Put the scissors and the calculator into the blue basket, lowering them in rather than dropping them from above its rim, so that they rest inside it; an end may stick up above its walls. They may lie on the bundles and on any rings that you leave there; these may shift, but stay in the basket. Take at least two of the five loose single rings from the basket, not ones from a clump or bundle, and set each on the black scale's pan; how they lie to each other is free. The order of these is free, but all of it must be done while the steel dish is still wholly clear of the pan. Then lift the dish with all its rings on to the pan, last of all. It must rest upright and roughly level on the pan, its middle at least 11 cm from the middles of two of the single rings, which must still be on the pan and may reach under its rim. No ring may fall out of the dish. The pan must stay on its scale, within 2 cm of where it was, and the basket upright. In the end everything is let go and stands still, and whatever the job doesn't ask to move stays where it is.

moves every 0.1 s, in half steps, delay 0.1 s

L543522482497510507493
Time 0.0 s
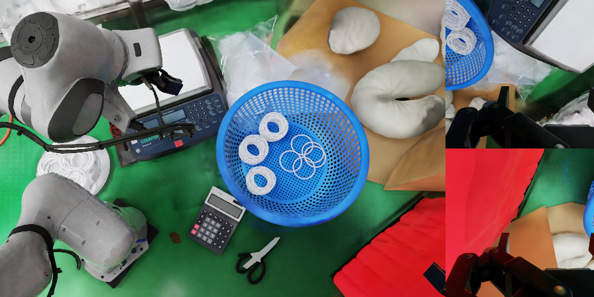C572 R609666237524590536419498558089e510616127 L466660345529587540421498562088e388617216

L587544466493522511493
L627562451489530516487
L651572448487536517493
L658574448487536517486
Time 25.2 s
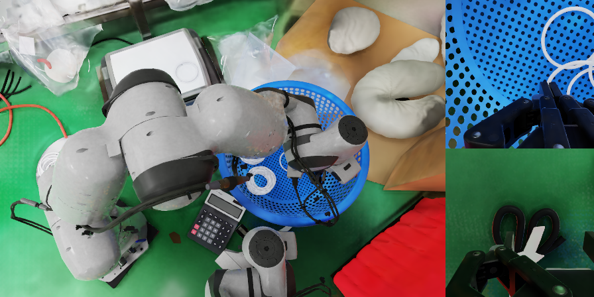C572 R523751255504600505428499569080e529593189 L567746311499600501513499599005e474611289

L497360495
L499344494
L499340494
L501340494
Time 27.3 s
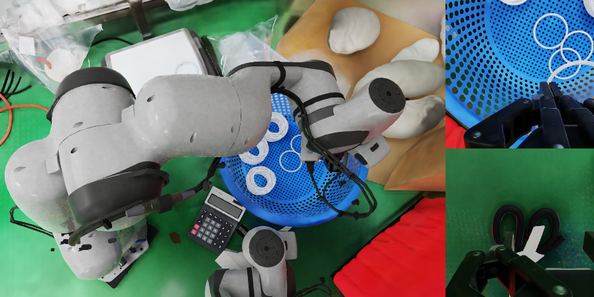C572 R523751255504600505428499569080e530593189 L567710311499600499512501599005e460600282

Re569494523
R489506490e567496524
R485510483e552498522
R489508486e536500515
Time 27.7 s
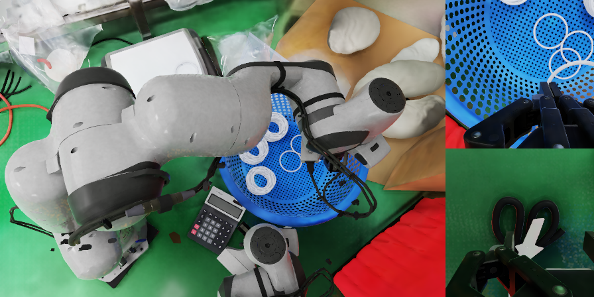C572 R524750256504600505428500569080e536592191 L567710311499600499512501599005e460600282

R494504494e521500508
R498498501e515500502
R501496506e511498498
R504494507e511498498
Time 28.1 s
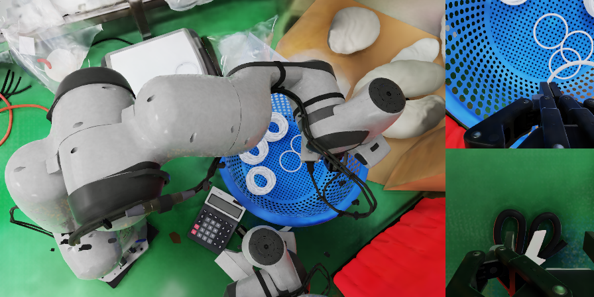C572 R523752254503600503428500569080e540592194 L567710311499600499512501599005e460600282

R504496507e512500500
R505496504e512500500
R503498501e514500500
Re515500502
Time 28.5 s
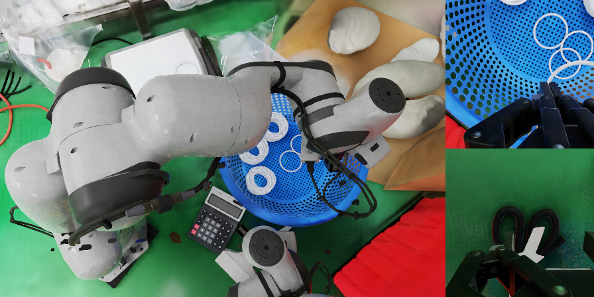C572 R523751255503600505428499569080e541592194 L567710311499600499512501599005e460600282

Re517500501
Re523500502
Re531500504
Re543500508
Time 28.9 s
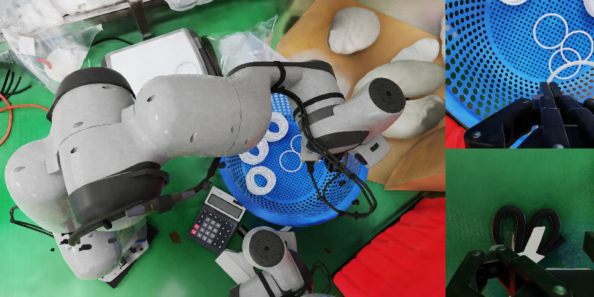C572 R523751255503600505428499569080e542592194 L567710311499600499512501599005e460600282

Re562502513
Re589508522
Re617512528
Re643518533
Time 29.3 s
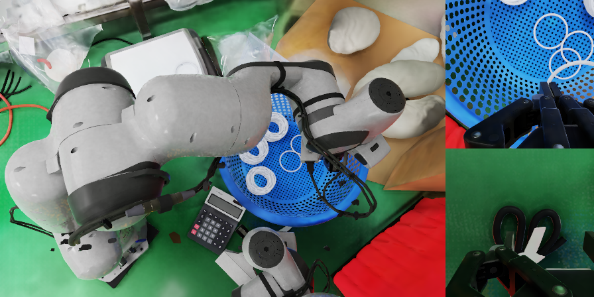C572 R523751255504600505428499569080e543592194 L567710311499600499512501599005e460600282

Re667526537
Re690534539
R504504500e705544544
R508508497493504500500e709554543
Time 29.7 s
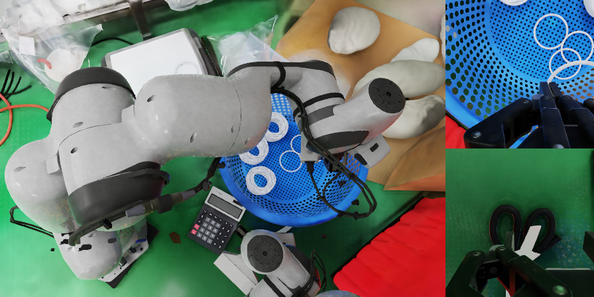C572 R522750255504600508427497568080e551593195 L567710311499600499512501599005e460600282

R509512499494504501500e668550538
R502510503493504504500
R502506511495504503500
R507502515
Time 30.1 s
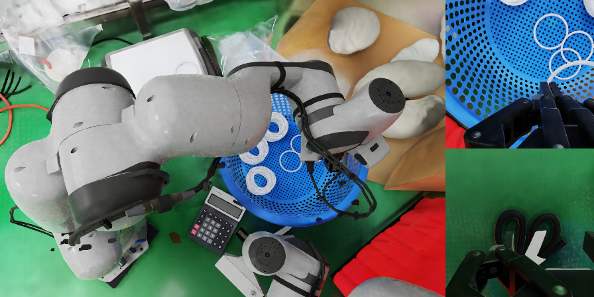C572 R522751253502600506427497569080e571598198 L567710311499600499512501599005e460600282

R511502517499502494500
R515502517500500493500
R514502515500500493500
R509502511
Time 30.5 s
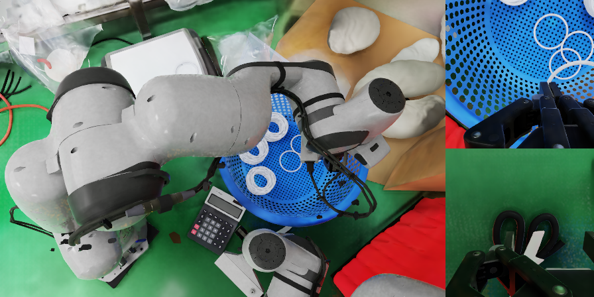C572 R522751254502600505428498569080e575599199 L567710311499600499512501599005e460600282

R508502505
R504502502
hold
hold
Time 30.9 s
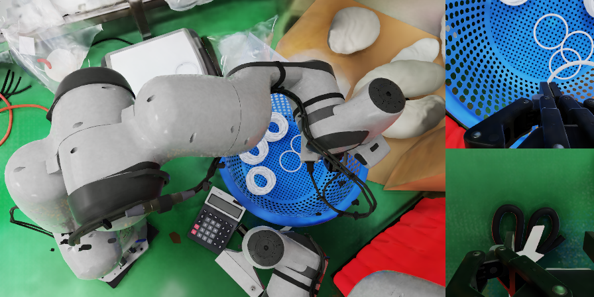C572 R523751255504600505428499569080e575599200 L567710311499600499512501599005e460600282

hold
hold
R502506496500502500500 L460490534
R503514493502504499500 L420480569500498500495
R503520493 L383478599500492500495
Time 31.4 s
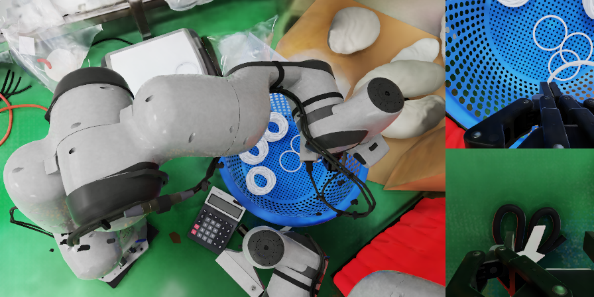C572 R524752255504600505428500570080e575599201 L565709312499600500511501599005e458599281

R501522497 L364480614499486498495
R498520504 L357488611498482497495
R497518507 L361494602497482495495
R495512508e516514518 L366498596496482493495
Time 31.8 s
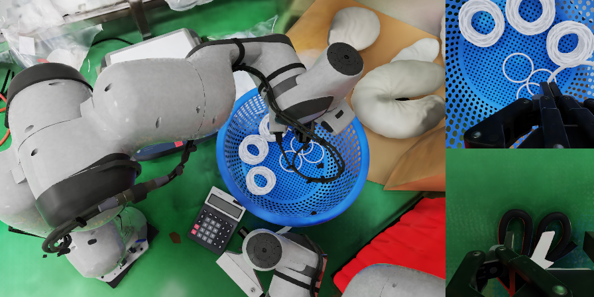C572 R525755253506600504429501570080e574601204 L546707331497600501504499600005e449595280

R492504505e524514511 L371500595496482493495
R489500505 L374500596496480493495
R490500504 L376498599496480493495
R495500503 L379498600496480493495
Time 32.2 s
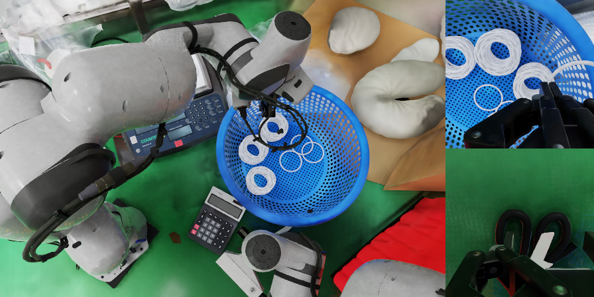C572 R525757254506600506429500570080e575602206 L524707348496600501493499600005e441593279

L380498602497482492495
Re529514501 L381498603497482492495
Re529512498 L382500605497482492495
L384500606497480492495
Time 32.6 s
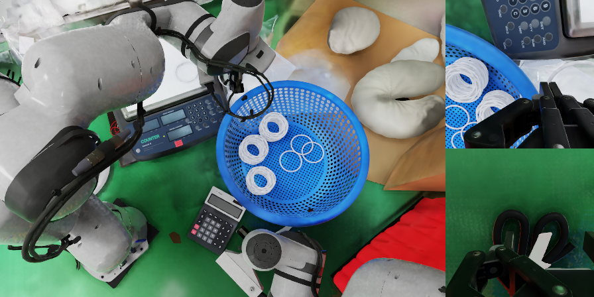C572 R524757254505600506429500570080e576603206 L503707365497600500483499598005e436592280

R496498498 L386500607499480494495
R497496499 L387500609499480494495
L388500615499482494495
Re506502499 L394510621499482494495
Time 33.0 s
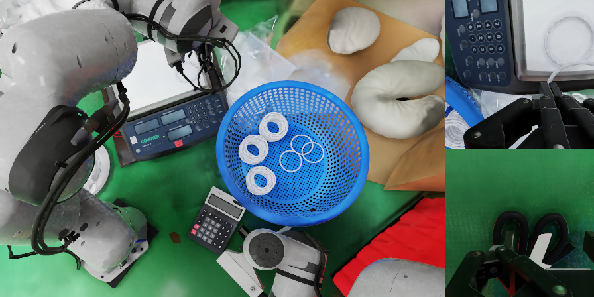C572 R524757254503600505429499571080e580604206 L482706380497600501471499596005e433592283

Re507504500 L398520623499482494495
L425554602497488495495
L452584582498494497495
L485590555
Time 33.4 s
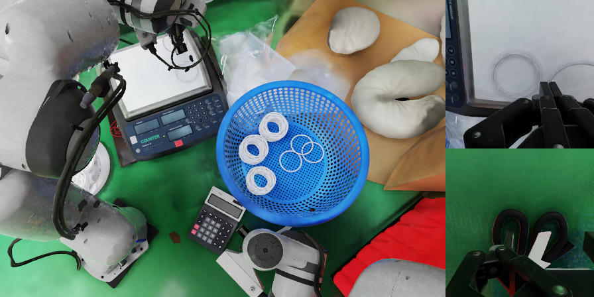C572 R524756255505600506429499570080e580604206 L465709393498600501463499593005e432594289

L506584536
L515554528
L515528524
L516508521
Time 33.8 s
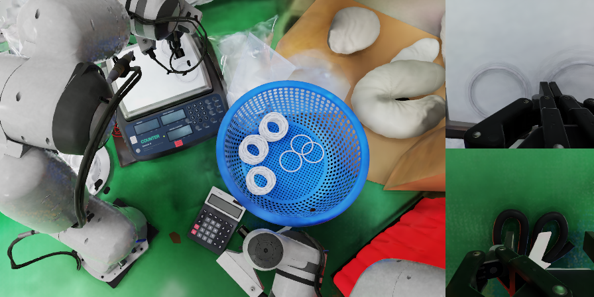C572 R524756254504600506429499570080e581604206 L462720397497600500462499593005e435597296

L514502519501502494495
L514500519499502494519
L513502518499502494519
Re511506503 L511482514500500496518
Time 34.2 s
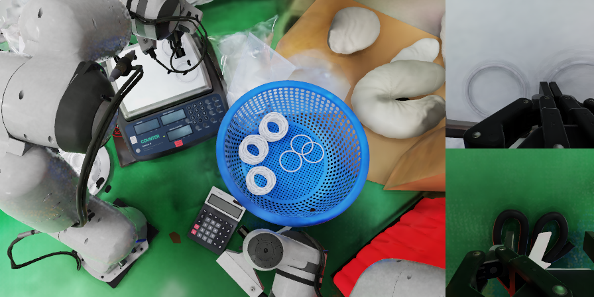C572 R524756254504600506429499571080e581605206 L463720398499600500463499593010e436597297

Re511506503 L505462511499500498509
L508422497
L514386484
L511402479
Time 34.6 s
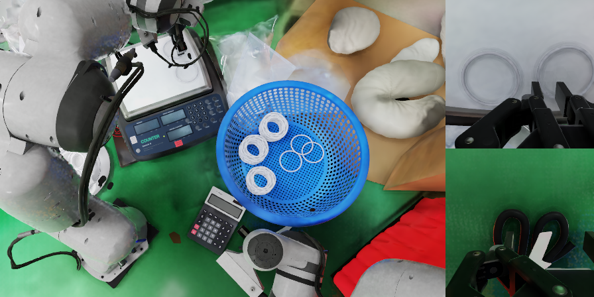C572 R524756254504600506429499571080e582605206 L465715400500600501463499593024e436597296

L504430476
L498468478
L494492480496498505500
L494500483496498505500
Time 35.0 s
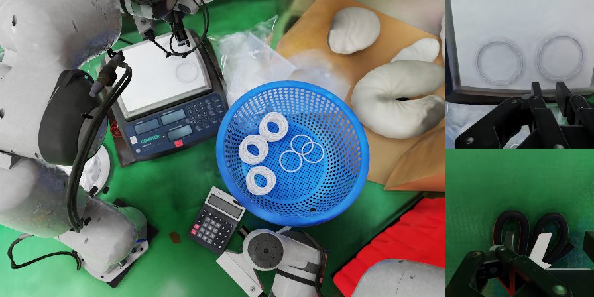C572 R524756254504600505429499571080e583605206 L467704400502600501464500593024e433595292

L494500483496498505500
L494500487
L495498492
L496498493
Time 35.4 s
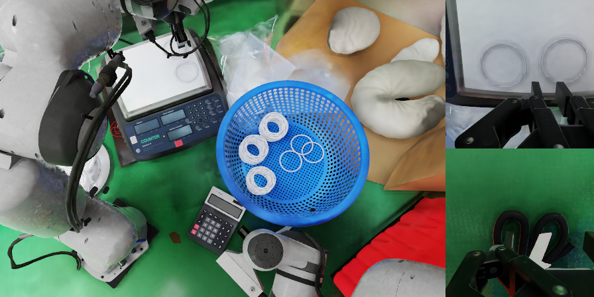C572 R524756254504600505429499571080e583605206 L466705398501600499463501593024e433595292

L497496495
L498496497
L498496497
hold
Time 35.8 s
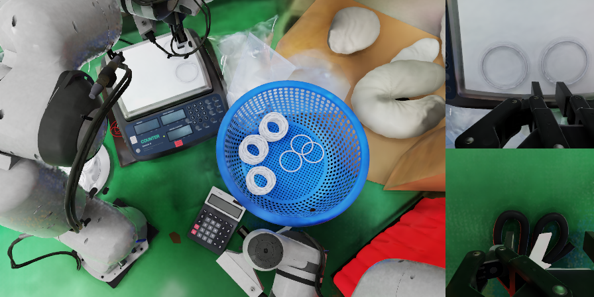C572 R524756254504600505429499571080e583605206 L466704398500600499463501593024e433595291

hold
hold
hold
hold
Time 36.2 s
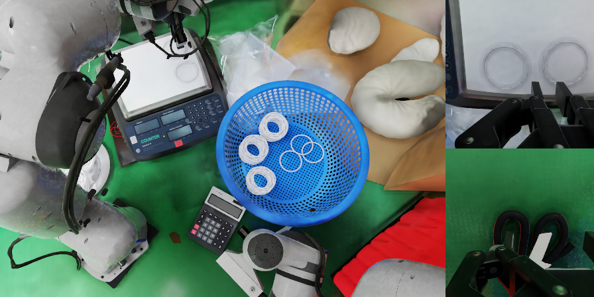C572 R524756254504600506429499570080e583605206 L466704397500600499463501593024e433594291

hold
R500504500
R500508500
R500512500
R500514500
R496516500
R493518500e522524524
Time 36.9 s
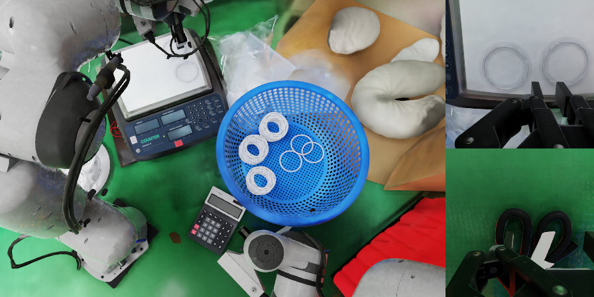C572 R525757254505600506429499570080e583606206 L466704397500600499463501593024e433594291

R489518502e526528526
R489518505498500501500
R488518507
R490520506
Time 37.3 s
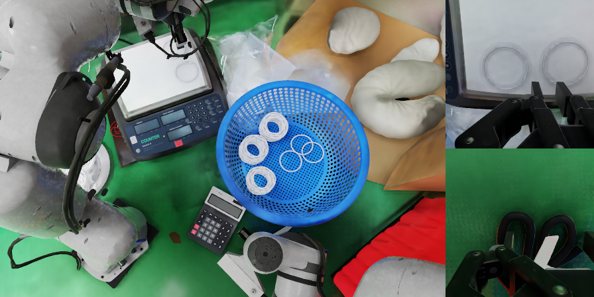C572 R525759254505600506429499570080e585607207 L466704397500600499463501593024e433594291

R500500500500500500500
R500500500
hold
hold
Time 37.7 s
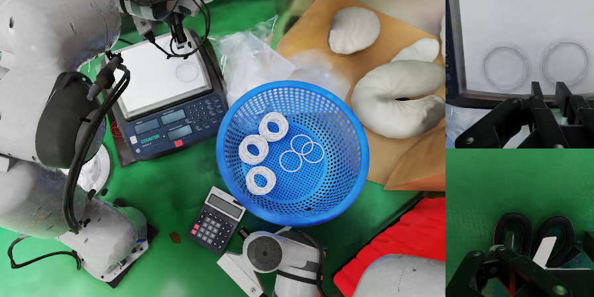C572 R525759254505600507429499570080e586608208 L466704397500600499463501593024e433594291

R502494499
R501486497
R501486497
R502490496
R504494495497500499460
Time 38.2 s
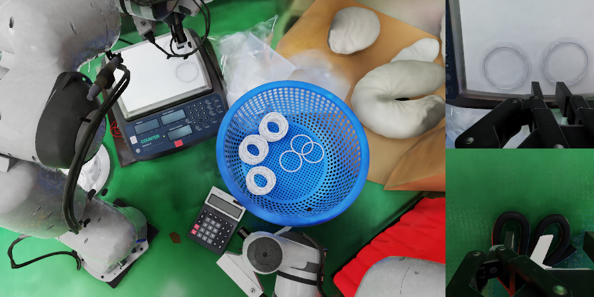C572 R524758254505600508428498570080e586608207 L466704397500600499463501593024e433594291

R504496495497500499460
R503486493497500499460
R501476494497500499460
R484458479497498499460
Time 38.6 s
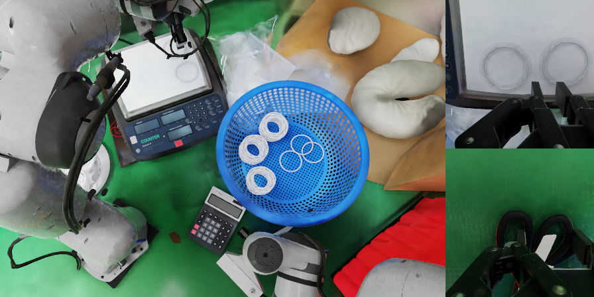C572 R524757254505600507429498570056e586607205 L466704397500600499463501593024e433594291

R486466481499498498460e481472462
R493480481498498497460
R501494487
R504500495
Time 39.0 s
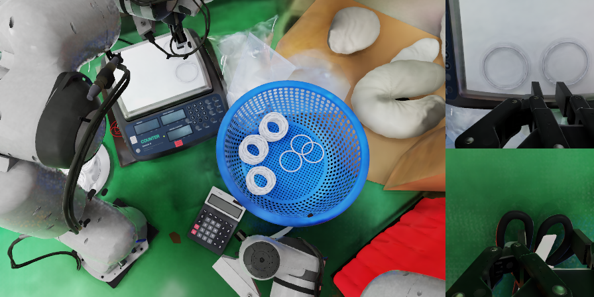C572 R522752252505600508429498570056e584604201 L466704397500600499463501593024e433594291

hold
hold
hold
hold
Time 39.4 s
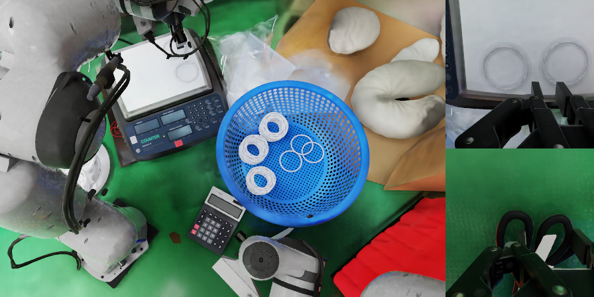C572 R522752251506600507429499571056e584604201 L466704397500600499463501593024e433594291

hold
R500498504
R500498504
R499498506
